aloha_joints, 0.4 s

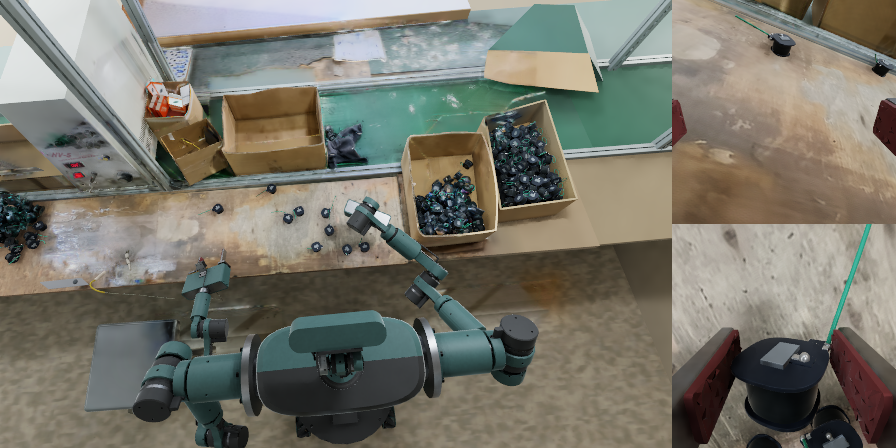R joints 144 -110 46 64 15 -107 -103, 489 -137 62, 22 -2 -97, -46 -88 -9, 40. L joints -51 -98 106 -141 22 36 -25, 400 413 77, 93 -1 -37, 12 -94 31, 86. Camera -18 -1 1257, 39 -2 -92, -9 -100 -1
[-0.899, -1.718, 1.850, -2.459, 0.380, 0.629, -0.429, 1.00, 2.513, -1.917, 0.811, 1.119, 0.268, -1.864, -1.797, 0.46]

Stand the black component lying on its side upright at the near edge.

[-0.900, -1.714, 1.847, -2.464, 0.376, 0.632, -0.431, 1.00, 2.439, -1.877, 0.756, 1.313, 0.201, -1.933, -1.787, 0.14]
